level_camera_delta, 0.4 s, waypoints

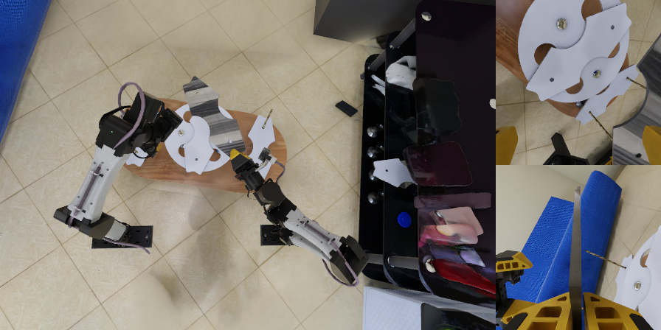R 77 949 274, -57 -4 82, 33 90 28, 5. L -134 900 312, 32 90 30, 60 -44 67, 84. Camera 1370, 12 96 24, 99 -12 0

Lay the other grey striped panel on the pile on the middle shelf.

R605483518502556513495 L496502501500499502501
